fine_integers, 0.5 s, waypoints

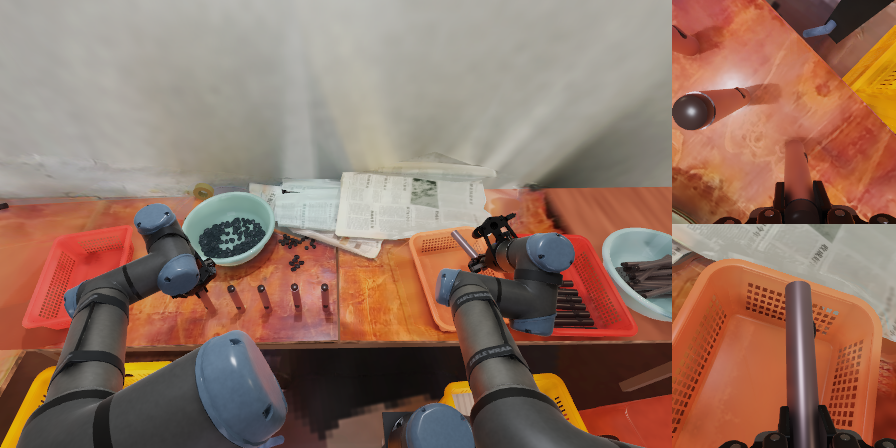R 417 -456 183, 51 1 -86, 37 -90 21, 22. L 366 317 129, -1 0 -100, -72 70 0, 22. Camera -92 -52 964, 64 -1 -77, -2 -100 0
41665,-45594,18296,28606,6491,7928,2206,36606,31701,12865,12185,-28895,-42,2222

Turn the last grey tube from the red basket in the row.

41616,-45522,21743,28629,5355,7948,3,36572,31748,12716,23055,-21339,66,44
